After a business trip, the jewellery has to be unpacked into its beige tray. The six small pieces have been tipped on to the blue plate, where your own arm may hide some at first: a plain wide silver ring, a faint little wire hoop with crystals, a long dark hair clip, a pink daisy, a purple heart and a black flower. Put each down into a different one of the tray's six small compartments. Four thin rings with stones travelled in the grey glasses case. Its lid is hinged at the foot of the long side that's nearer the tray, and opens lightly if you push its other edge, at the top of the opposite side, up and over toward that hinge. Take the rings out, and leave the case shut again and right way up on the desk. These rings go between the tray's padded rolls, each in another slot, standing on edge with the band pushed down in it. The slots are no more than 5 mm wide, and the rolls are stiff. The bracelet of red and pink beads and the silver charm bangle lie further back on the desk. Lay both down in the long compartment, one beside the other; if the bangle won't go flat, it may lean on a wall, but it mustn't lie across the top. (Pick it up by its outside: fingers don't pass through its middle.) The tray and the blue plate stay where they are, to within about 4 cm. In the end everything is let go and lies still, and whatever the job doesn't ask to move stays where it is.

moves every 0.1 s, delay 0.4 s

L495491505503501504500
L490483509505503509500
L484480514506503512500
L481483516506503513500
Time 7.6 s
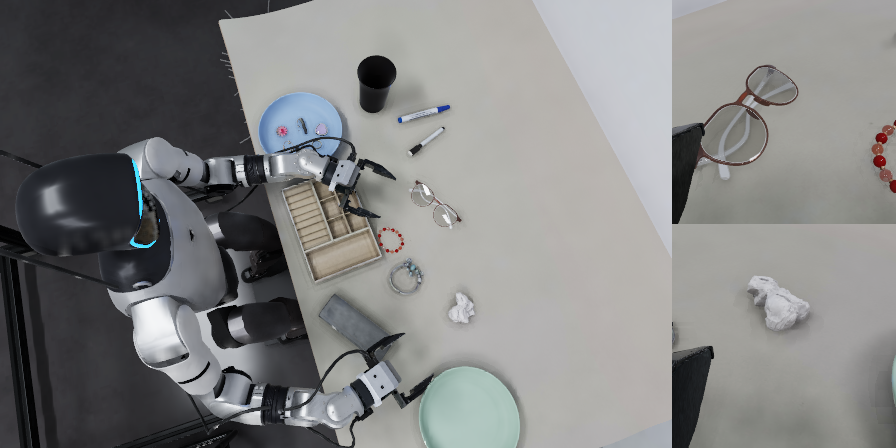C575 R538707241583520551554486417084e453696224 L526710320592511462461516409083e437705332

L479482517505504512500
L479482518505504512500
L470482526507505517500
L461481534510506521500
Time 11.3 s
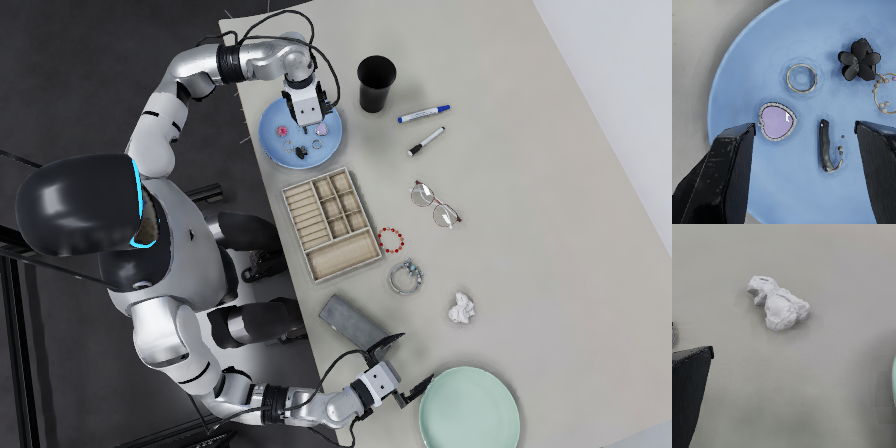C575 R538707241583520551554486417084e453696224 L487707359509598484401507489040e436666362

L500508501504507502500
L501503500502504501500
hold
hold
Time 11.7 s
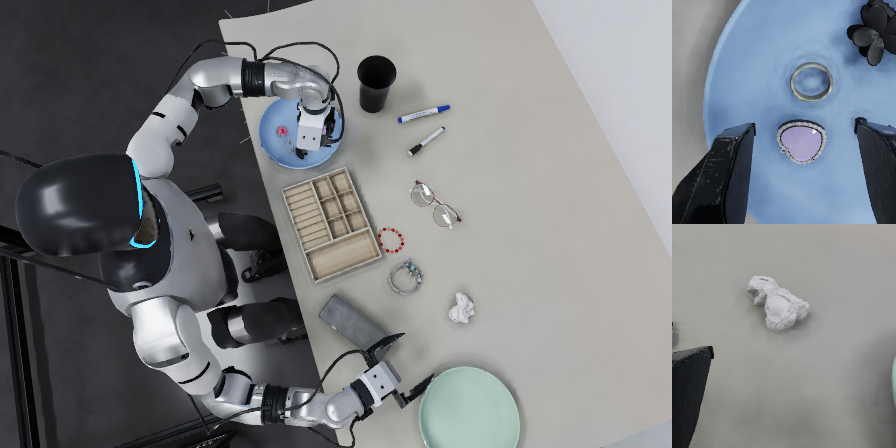C575 R538707241583520551554486417084e453696224 L489716359500600498402500518040e442667360

L501501498
L501500498
hold
hold
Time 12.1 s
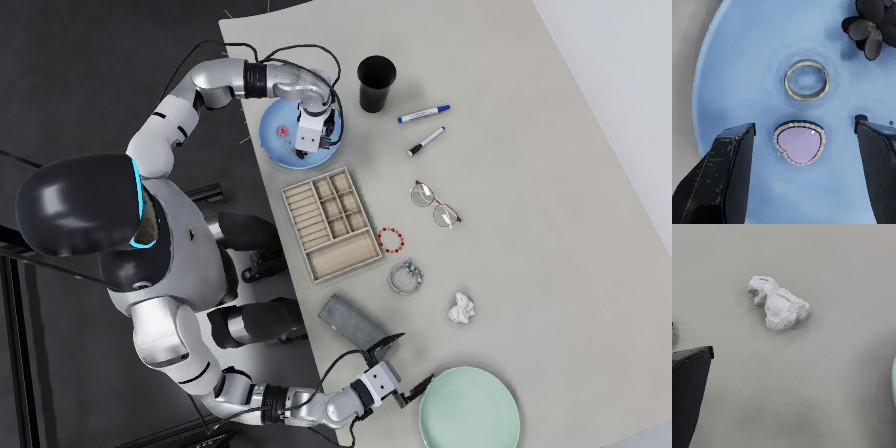C575 R538707241583520551554486417084e453696224 L489717359499600498402500520040e443667360

hold
hold
L499507498500500500494
L498513497500500501494
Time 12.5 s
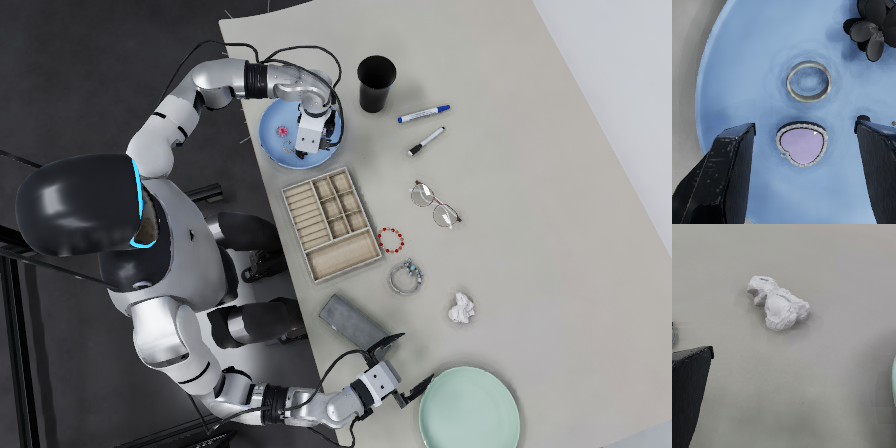C575 R538707241583520551554486417084e453696224 L489717359499600499402499521040e443668359

L497518497
L496519497
L496517499
L498514499e500498500
L499511500e501496500
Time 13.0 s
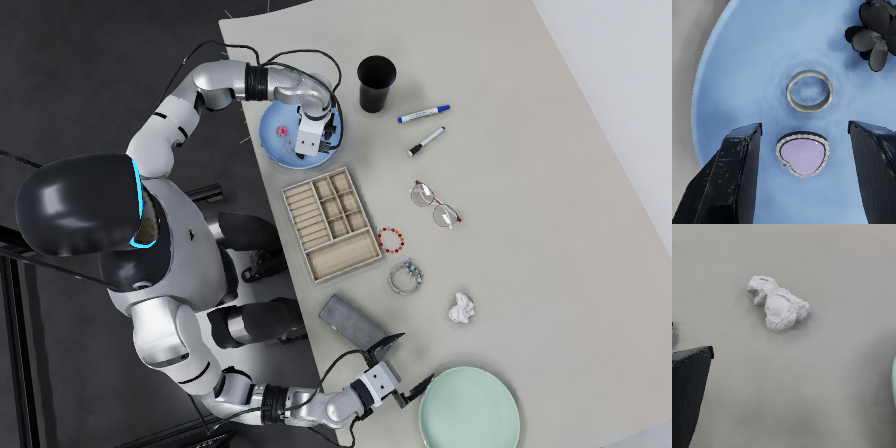C575 R538707241583520551554486417084e453696224 L489720358499600499402499522035e443669359

L498510500
L497508501
L498504500
L498503499499499500494
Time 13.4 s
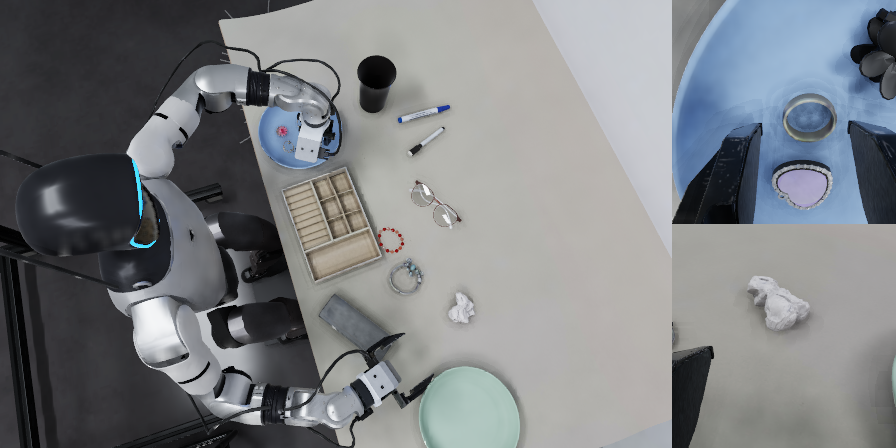C575 R538707241583520551554486417084e453696224 L488724358499600501403499523035e443670359

L498503499499499500494
L498502499499499500487
L498501501499499501487
L499501500499499500487
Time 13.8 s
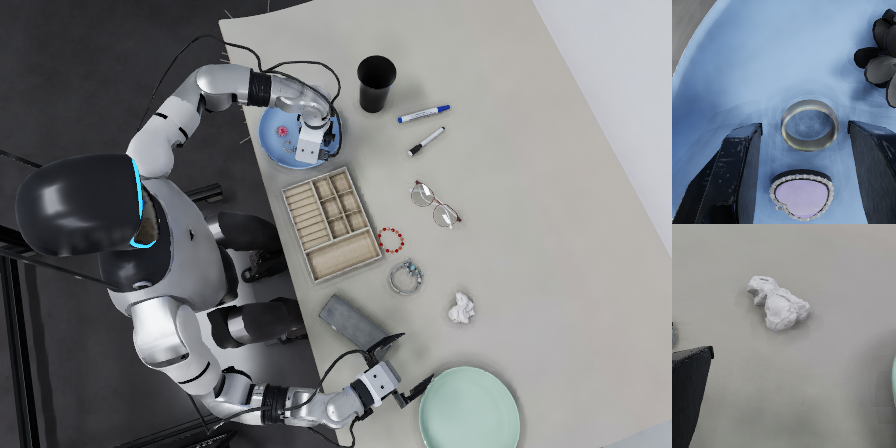C575 R538707241583520551554486417084e453696224 L488726358499600501403499522032e443669359

L499501500499499500488
L499501500500500500494
L499501500500500501494
L499501500500500501494
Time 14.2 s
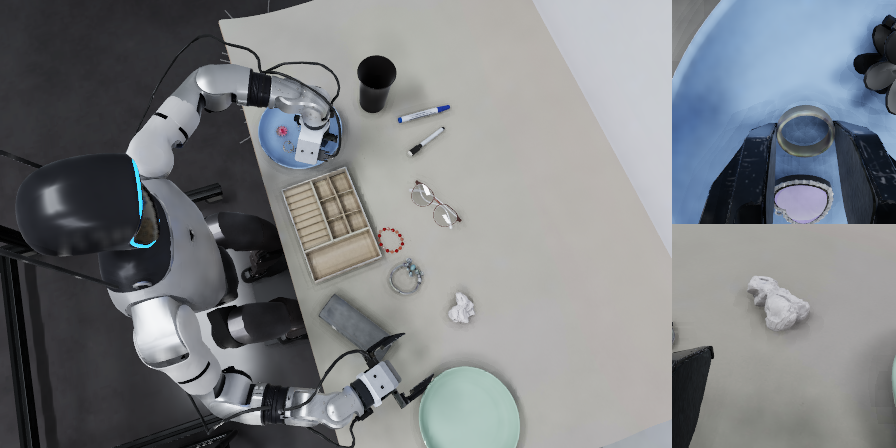C575 R538707241583520551554486417084e453696224 L488726358499600500402499522022e443669359

L499501500500500500504
hold
hold
hold
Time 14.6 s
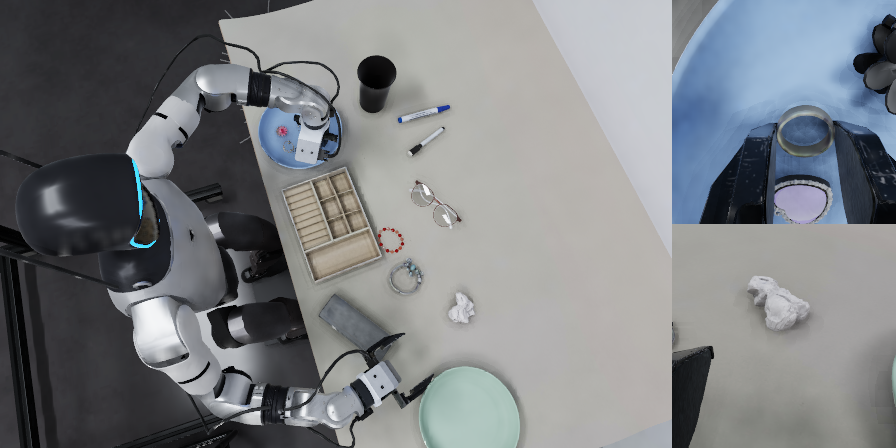C575 R538707241583520551554486417084e453696224 L488727358499600500402499522022e443669359

hold
L500497500
L500493500
L500486500
L502479500
L511475485500510496500
L517474471501519494500
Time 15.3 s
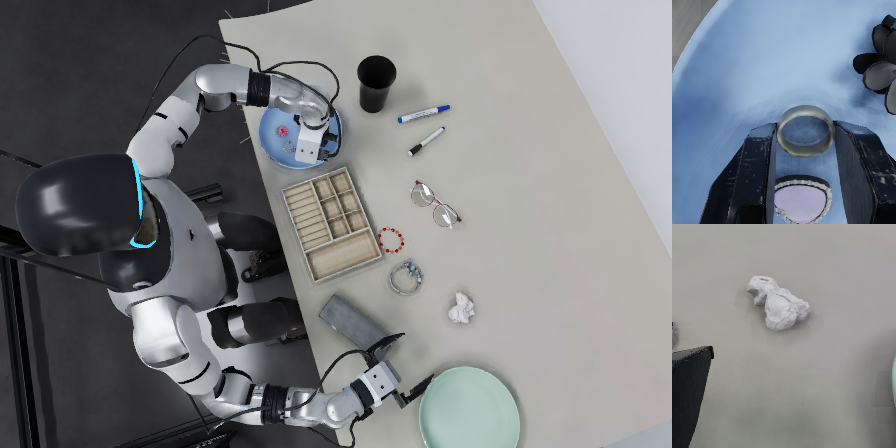C575 R538707241583520551554486417084e453696224 L488726358499600500402499522022e443669359

L525478454503530492500
L529481445504536491500e524487485
L531487440506539491500e530488478
L529492442508538492500
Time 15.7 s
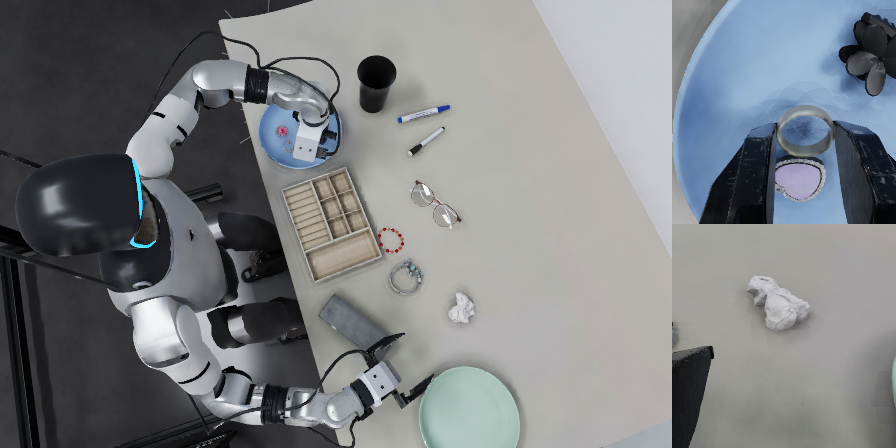C575 R538707241583520551554486417084e453696224 L488721356499600500404499527022e444667359

L528499442509538492500
L531498445510537491500
L528501455510531492500
L524503465509525493500
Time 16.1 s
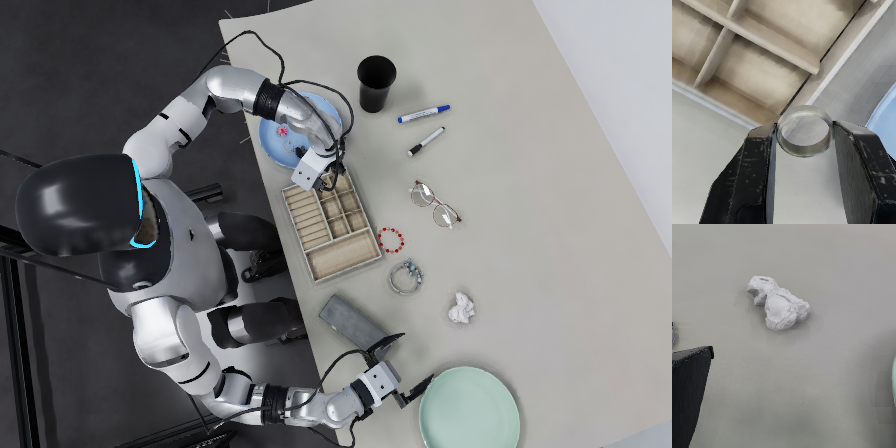C575 R538707241583520551554486417084e453696224 L499716332510599502429506570022e453664351

L517503481507516495500
L512501490505510496500
L508498498503504497500
L506496499502502497500
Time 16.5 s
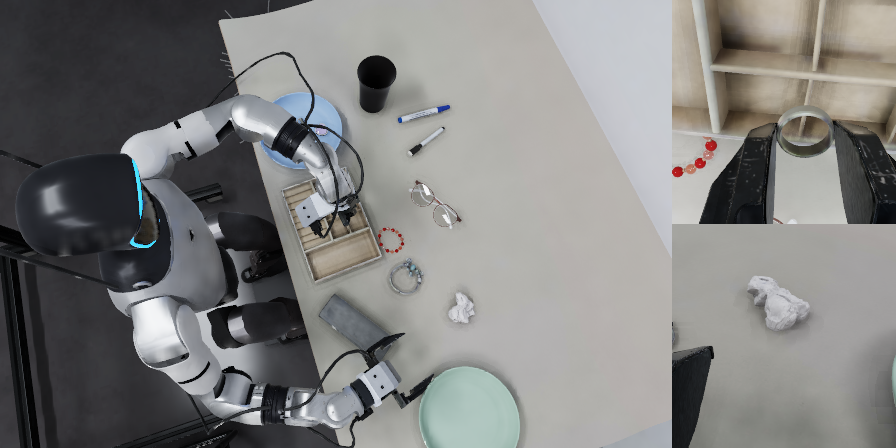C575 R538707241583520551554486417084e453696224 L506717314519598505461503592022e462664339

L505495500
L504494500
L504494499
L504494499
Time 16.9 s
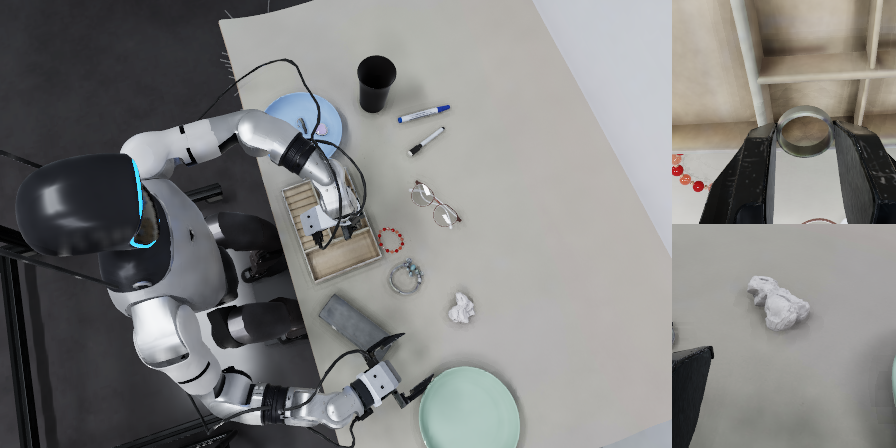C575 R538707241583520551554486417084e453696224 L509719309522597507471500596022e465665333

L503496500
L502498500
hold
hold
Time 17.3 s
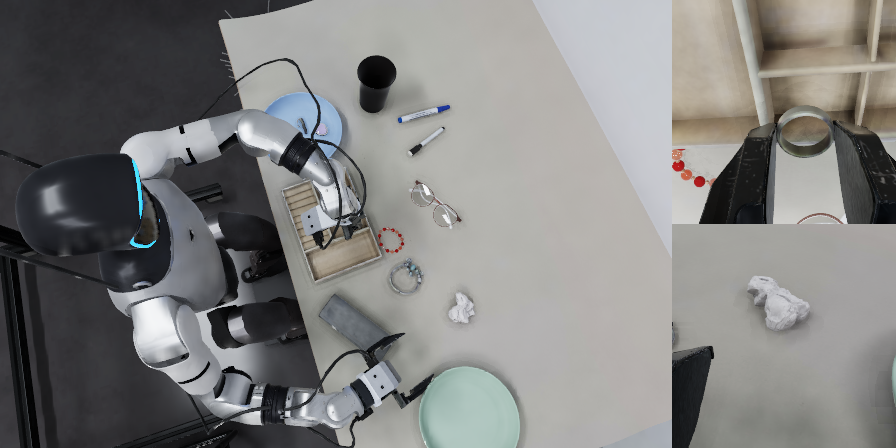C575 R538707241583520551554486417084e453696224 L510718309523597507472499596022e465664333

hold
hold
L499504501
L499508503
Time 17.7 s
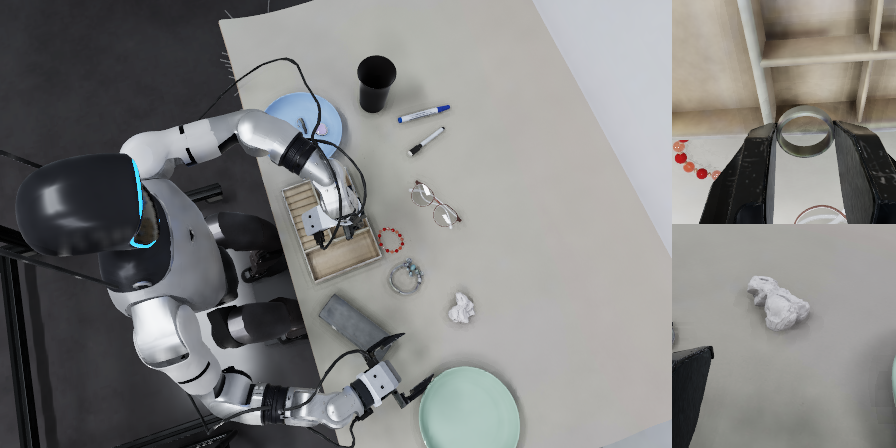C575 R538707241583520551554486417084e453696224 L510718309524597508472499596022e465664333

L498512505500501500500
L497513506
L498512505
L499511503
L499510502
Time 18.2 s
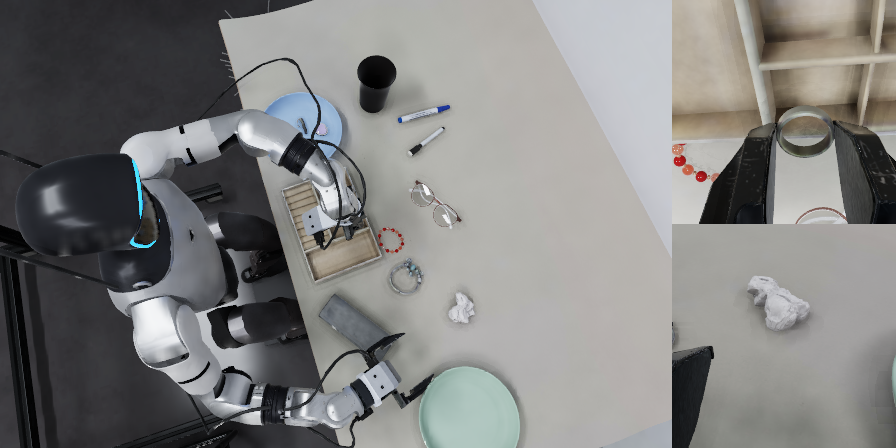C575 R538707241583520551554486417084e453696224 L510719310524597508473499596022e465664333

L499510501
L499508500
L499507501
L499504501500500501514
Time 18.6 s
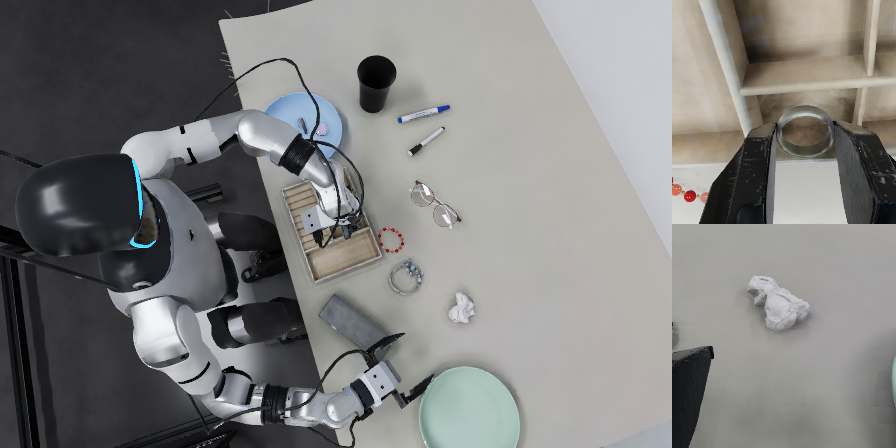C575 R538707241583520551554486417084e453696224 L510723311525597507474499596022e465666334

L499503501500500501505
L498503500
L498502500
L499502500
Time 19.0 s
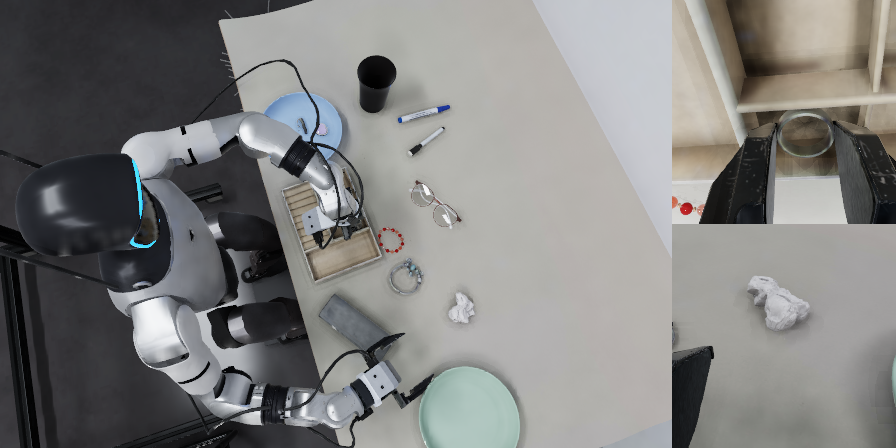C575 R538707241583520551554486417084e453696224 L510725311525597508474499596026e465667333

hold
L499502501
hold
hold
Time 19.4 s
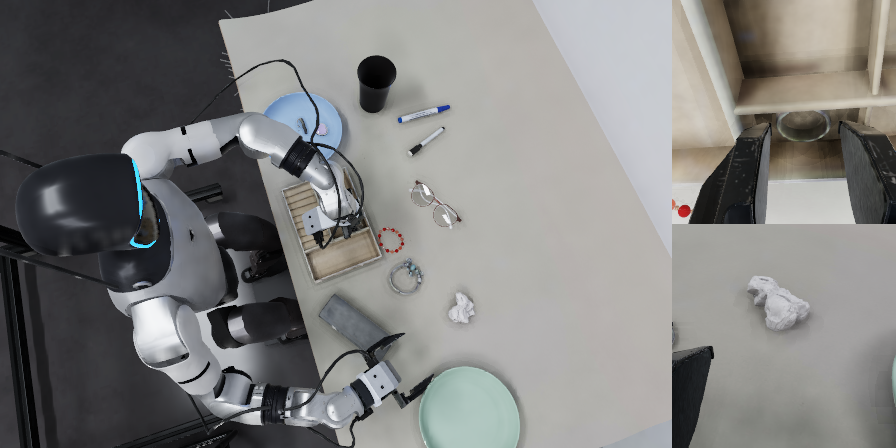C575 R538707241583520551554486417084e453696224 L510725311524597507474499596027e465667333

hold
hold
L500489501
L500478500
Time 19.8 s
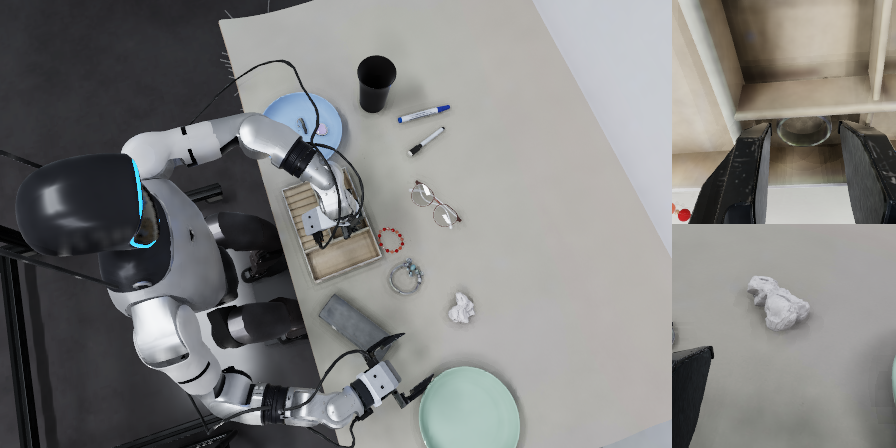C575 R538707241583520551554486417084e453696224 L510725311524597507474499596027e464667334

L492474508497495502514
L483477514494490504514
L474482523492482506508
L468486525490478507500
L465489529489472507500
L464490529490469506500
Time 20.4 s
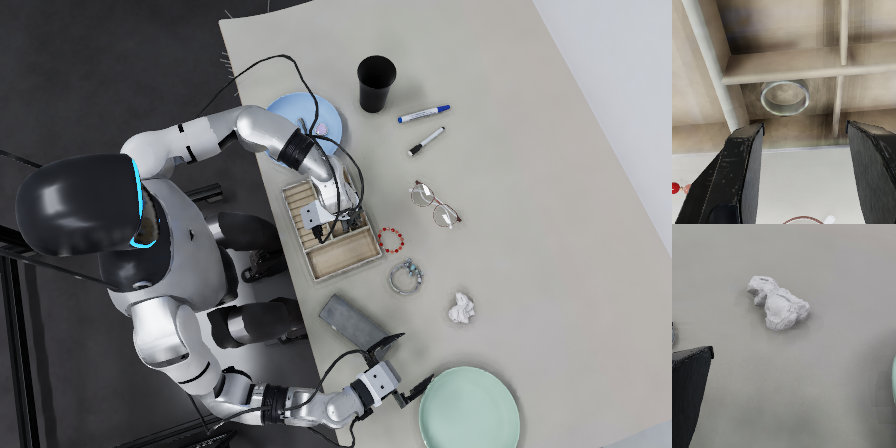C575 R538707241583520551554486417084e453696224 L508719315523597509470498595036e463665337

L465492528491464505500
L466494529491460504500
L466496530492455503500e465489521
L467496532493452503500e465488517
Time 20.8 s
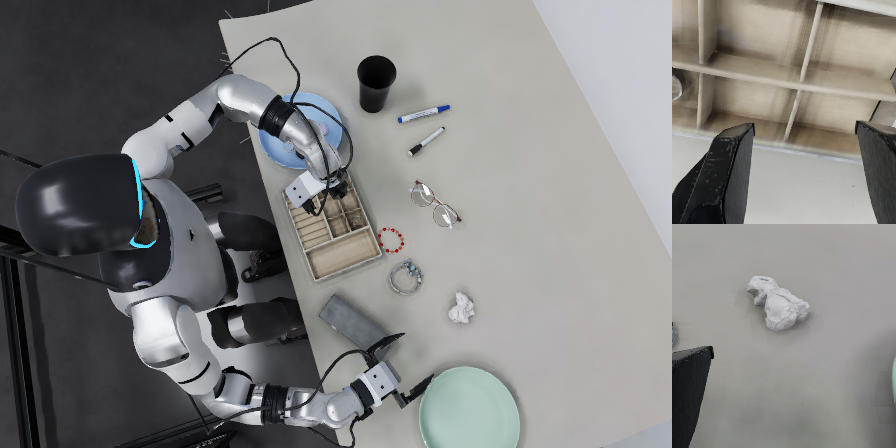C575 R538707241583520551554486417084e453696224 L497716329513599507442502581041e454663351

L465501533494447504500
L465505534494443504500
L471505528496447502500
L479505523498454501500
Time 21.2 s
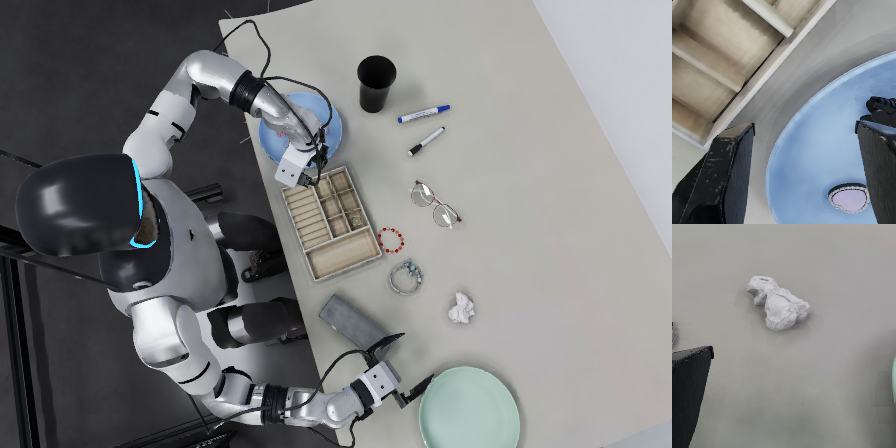C575 R538707241583520551554486417084e453696224 L483713344505600504406503534041e440660361

L487504514499469500500
L492503510499479500500
L497501504499490499500
L500500501499495499500
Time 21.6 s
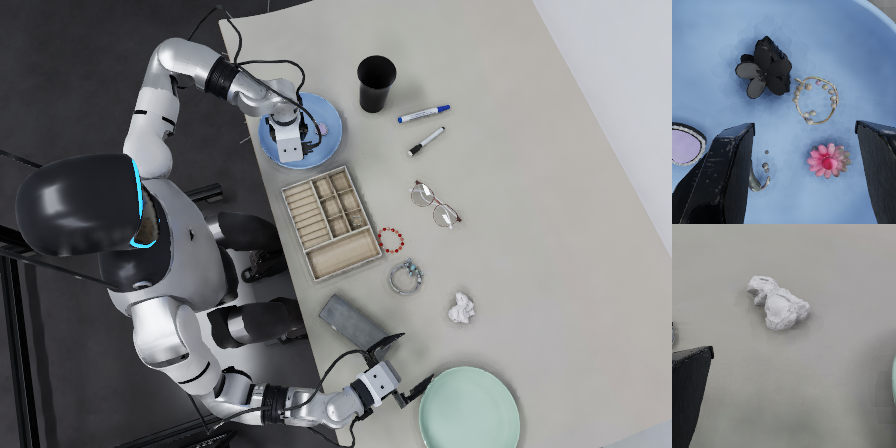C575 R538707241583520551554486417084e453696224 L472716356499600501404500471041e430658364

hold
hold
hold
L502505497499500500494
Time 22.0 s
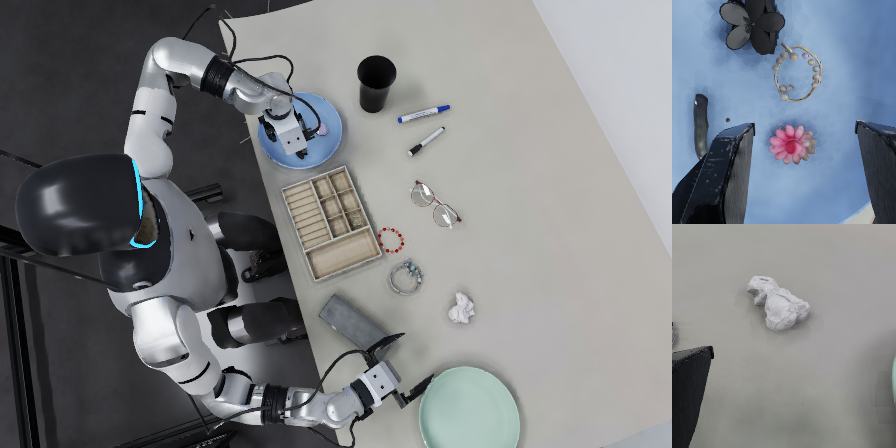C575 R538707241583520551554486417084e453696224 L470717358499600500411499455041e429658364

L504511495499500500494
L505516494
L504517494
L502515497
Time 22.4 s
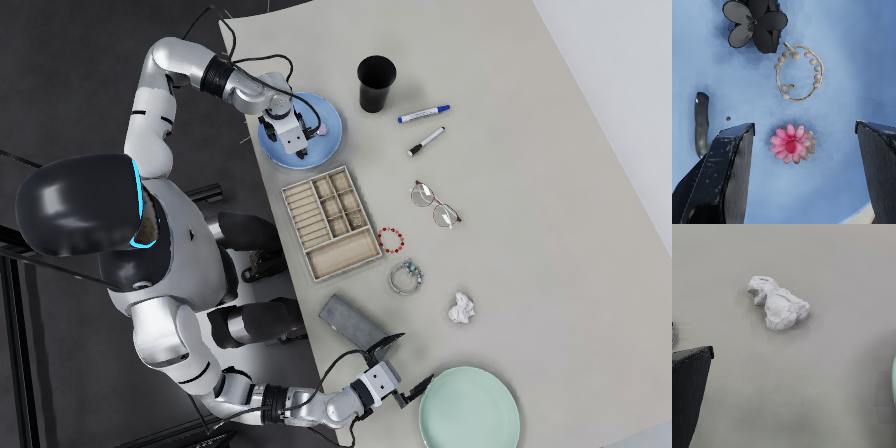C575 R538707241583520551554486417084e453696224 L470717358499600500411499454040e429659364

L501513499
L500510500
L500508500
L499506500
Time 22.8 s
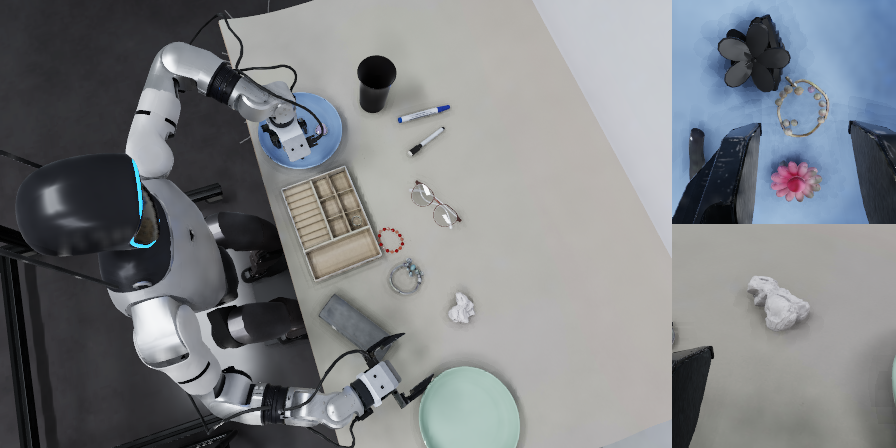C575 R538707241583520551554486417084e453696224 L472723356499600499411499455035e431662364

L499506500
L499505499
L499504499
L499503499
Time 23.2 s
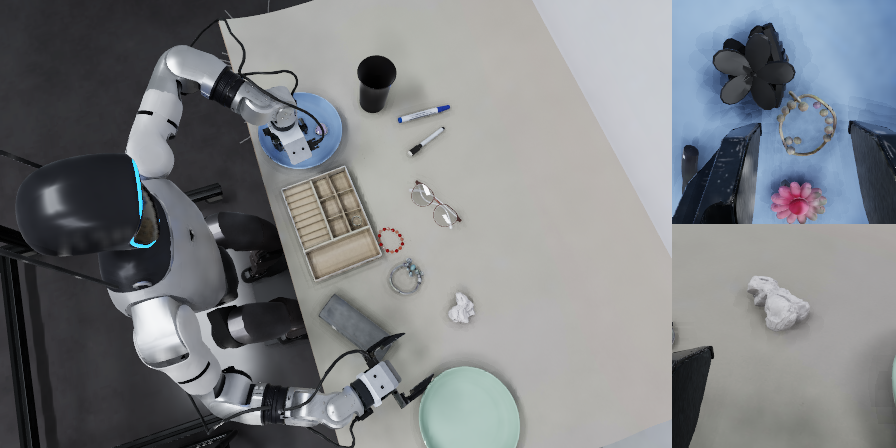C575 R538707241583520551554486417084e453696224 L472725356500600499411499454035e432663364

L499503499
L499503499500500500494
L499502499500500500494
L498502499500500501487
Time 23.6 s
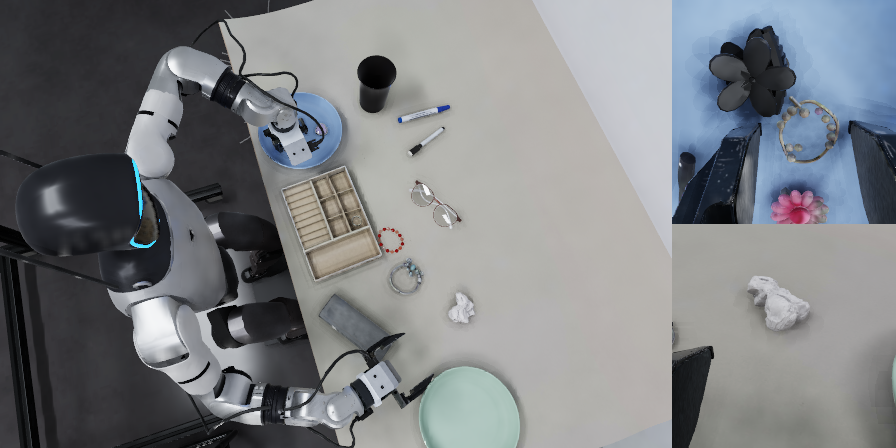C575 R538707241583520551554486417084e453696224 L472727356500600499411499454035e432664364

L498502499500500501487
L498502499500500501487
L498501499500500501487
L499501499500500501494
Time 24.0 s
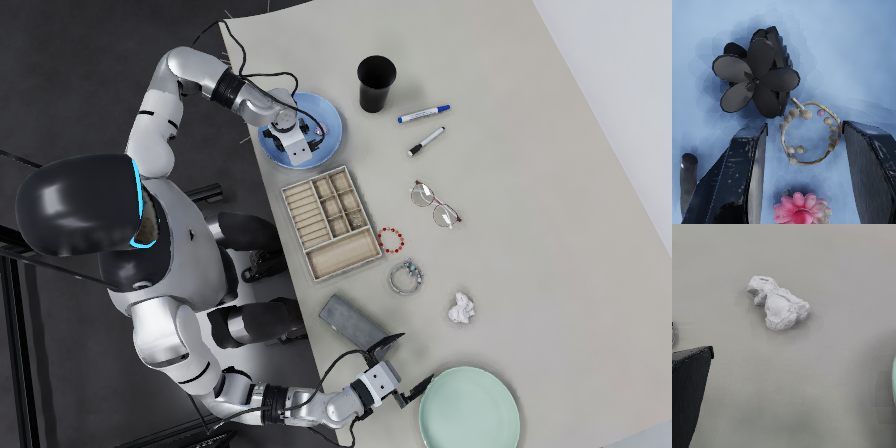C575 R538707241583520551554486417084e453696224 L472727356500600500411500454028e432664364

L499501499500500501494
L499501500500500501494
L499501500499501500504
hold
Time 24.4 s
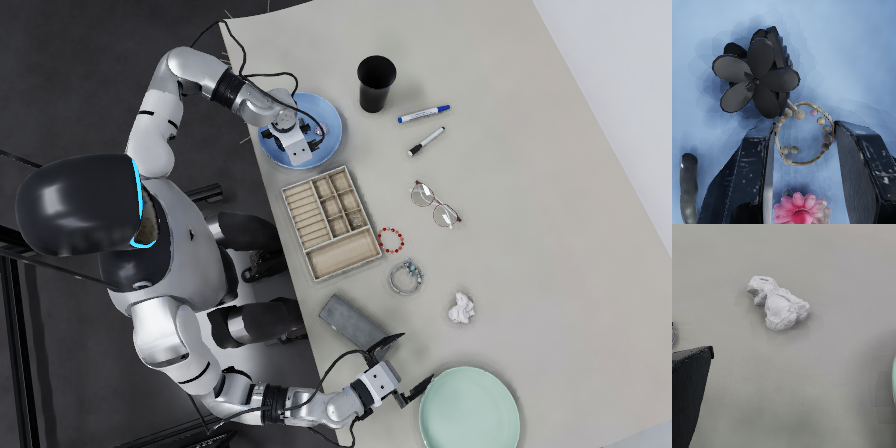C575 R538707241583520551554486417084e453696224 L472727356500600500411500453023e432664364

hold
hold
hold
hold
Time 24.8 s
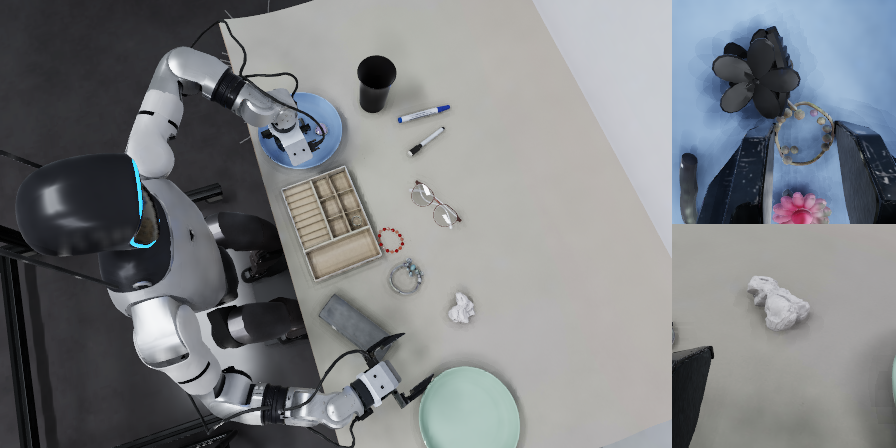C575 R538707241583520551554486417084e453696224 L472727356500600500411500454023e432664364

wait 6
L499497500
L499494500
L499487500
L501480501
L512475493498496495500
L522474483494493492500
L535475471490490489500
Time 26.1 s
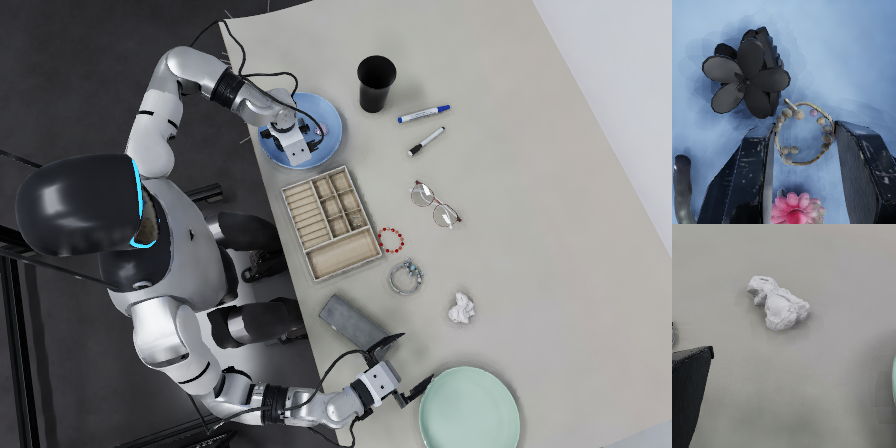C575 R538707241583520551554486417084e453696224 L471726356499600499411498455023e432663364

L543478463487489487500
L548482461486488486500
L549484461486487485500
L549488462485486486500
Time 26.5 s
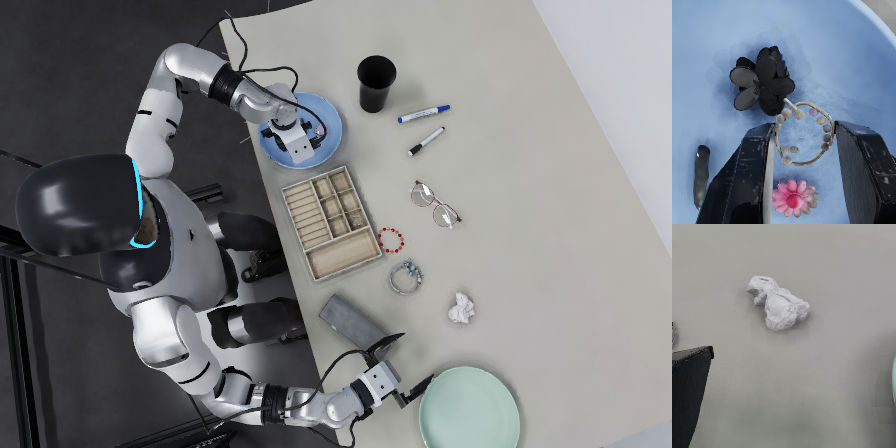C575 R538707241583520551554486417084e453696224 L475720352502600494413499451023e433662363

L549491462484486487500
L543494469486488488500
L537496476488490490500
L526497487493493492500
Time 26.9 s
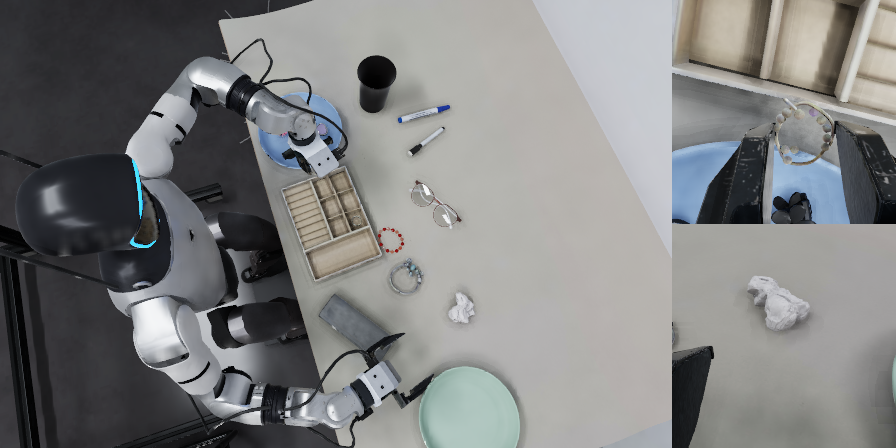C575 R538707241583520551554486417084e453696224 L489717336517596478420501441023e442667360

L519496493495495494500
L511494498498497495500
L508493499499499496500
L506492500499500497500
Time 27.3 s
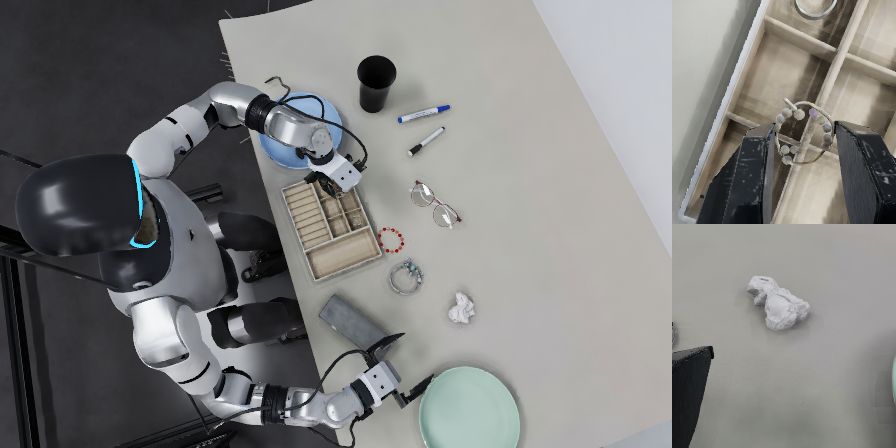C575 R538707241583520551554486417084e453696224 L503718323530589465428497430023e449674354

L505492499499500497500
L505492499
L505492499
L504494500
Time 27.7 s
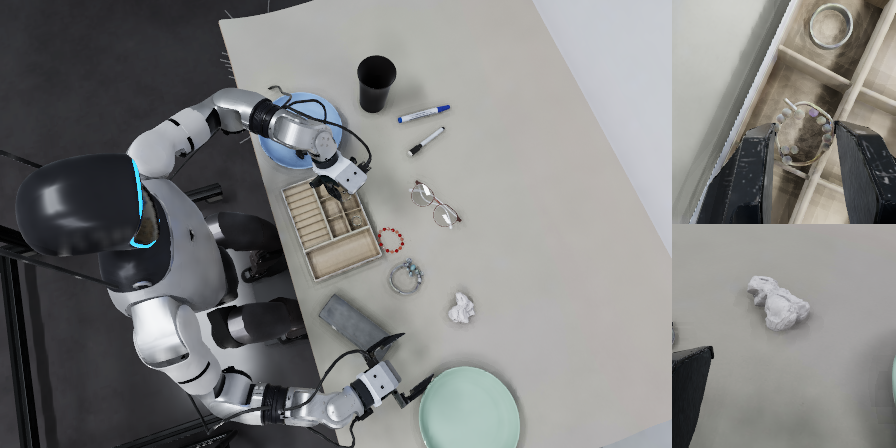C575 R538707241583520551554486417084e453696224 L504719323533588465430498428023e450676352

L503495500
L502497500
L501498500
hold
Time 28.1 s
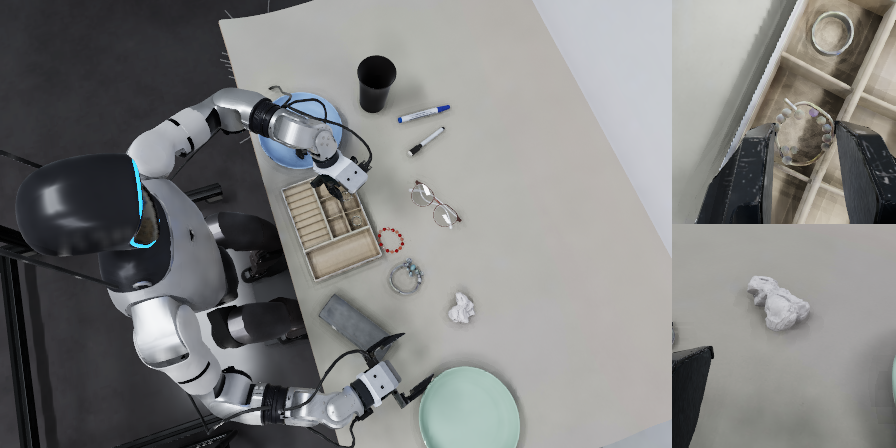C575 R538707241583520551554486417084e453696224 L505718323534587464430498428023e450676352

hold
hold
hold
L501506502
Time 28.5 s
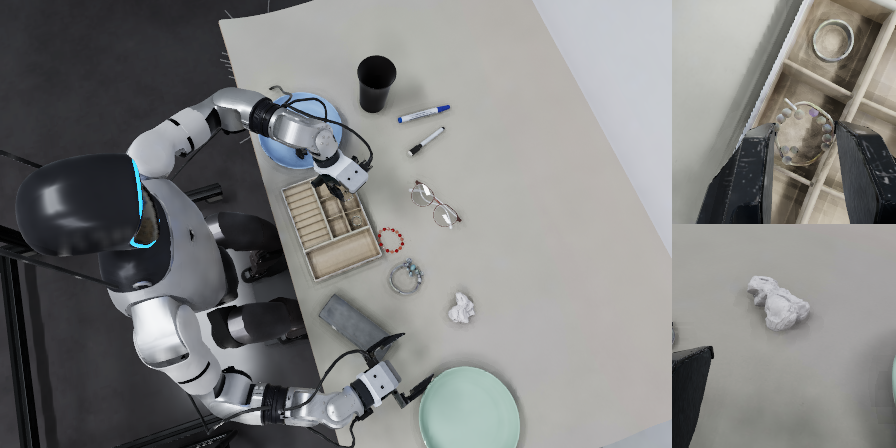C575 R538707241583520551554486417084e453696224 L505717323535587464430498429023e450676352

L502511502
L502514503
L500514502
L499510501
L499508500
L499506500501501501514
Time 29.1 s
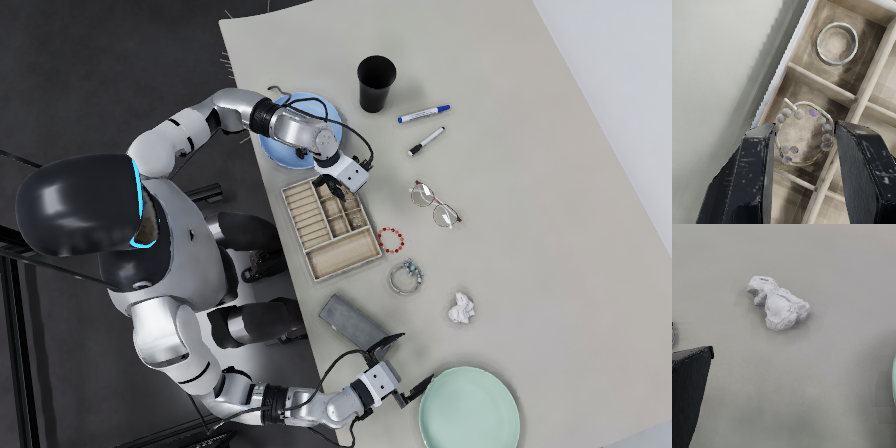C575 R538707241583520551554486417084e453696224 L506719323535586463430498428023e450676352

L499505501501501501505
L498504501
L499503500
L499503501
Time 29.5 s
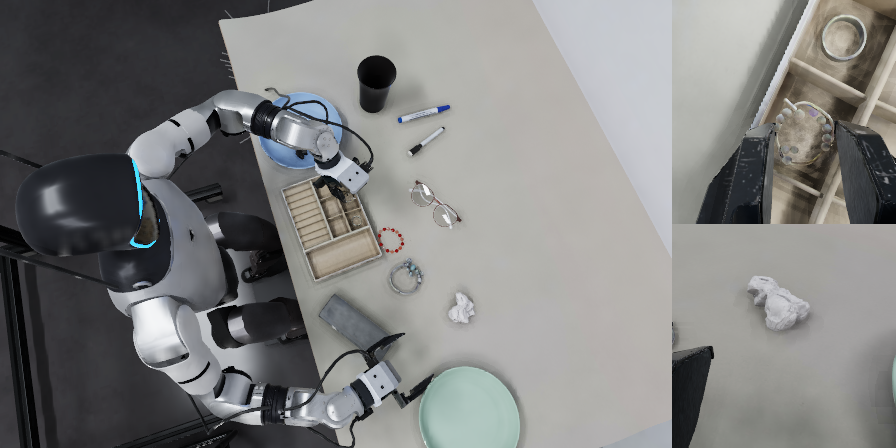C575 R538707241583520551554486417084e453696224 L506721323536586463430498428028e450677352

L499503500
L499502500
hold
hold
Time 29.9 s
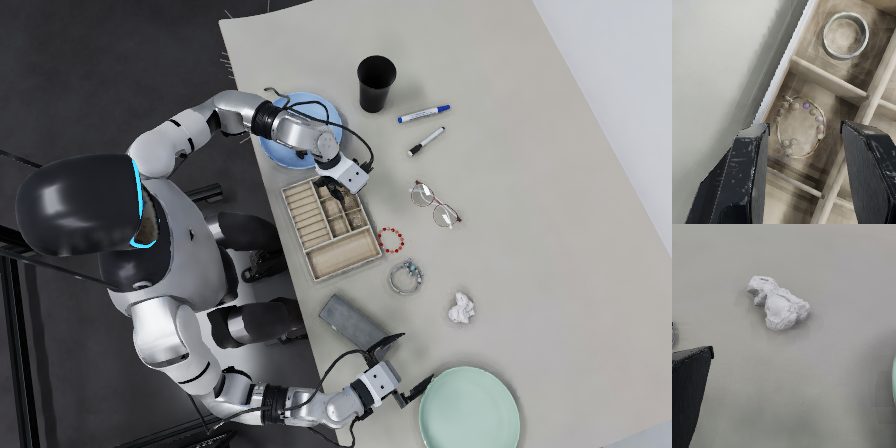C575 R538707241583520551554486417084e453696224 L506721323535586464430498429028e450677352

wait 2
L500489500
L500478500
L489475511506503503513
L477479522510506506513
L463488535516510511507
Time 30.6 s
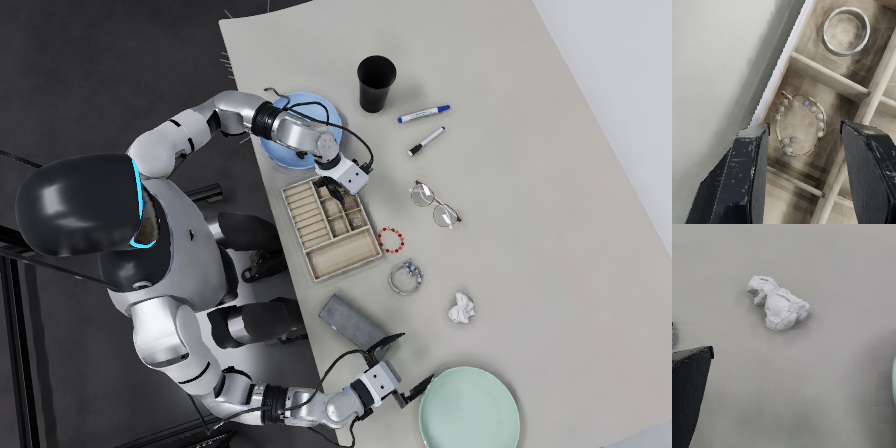C575 R538707241583520551554486417084e453696224 L506721323534587464430498429028e450676352

L455495541518513514500
L452502547519514515500
L451507547519515516500
L459510539516514514500
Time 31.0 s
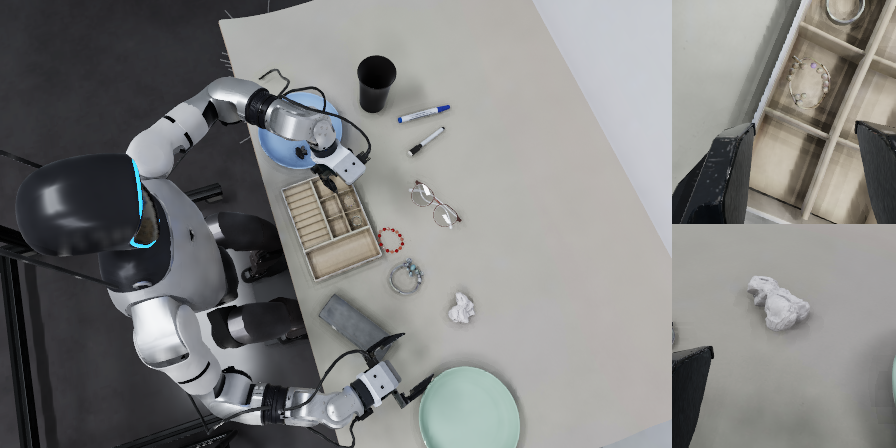C575 R538707241583520551554486417084e453696224 L500713331528592472426502433041e447669356

L467512533513512512500
L479511521508508508500
L488508514506505505500
L495504507503502503500
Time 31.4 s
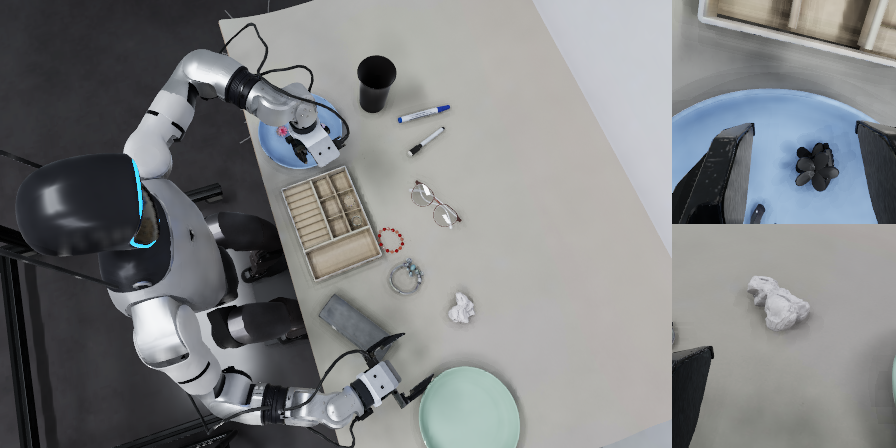C575 R538707241583520551554486417084e453696224 L484713348508599491415502447041e440661361

L498502505
L500500503
L501500502
hold
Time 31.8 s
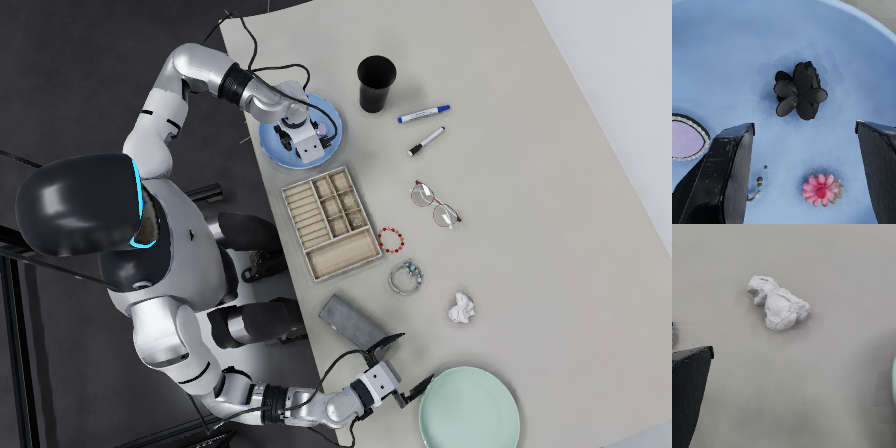C575 R538707241583520551554486417084e453696224 L478717353499600499411499454041e437659362

L501499502
hold
hold
hold
L501506499500497499495
